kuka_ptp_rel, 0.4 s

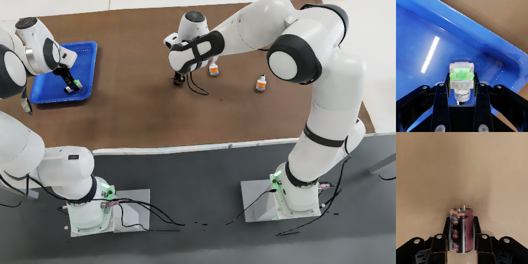R joints 32 20 10 -120 15 149 -63, 446 36 23, -1 26 -97, 100 3 0, 29. L joints -1 -2 7 -145 -1 144 72, 450 487 31, 0 0 -100, -88 -47 0, 38. Camera -272 -23 967, 43 -1 -90, -7 -100 -2

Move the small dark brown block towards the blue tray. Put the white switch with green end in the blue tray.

R: GRIP(69.1)
L: PTP_REL {A1 -0.02, A2 -0.01, A3 0.06, A4 -0.03, A5 0.02, A6 0.08, A7 0.07}
L: GRIP(61.7)
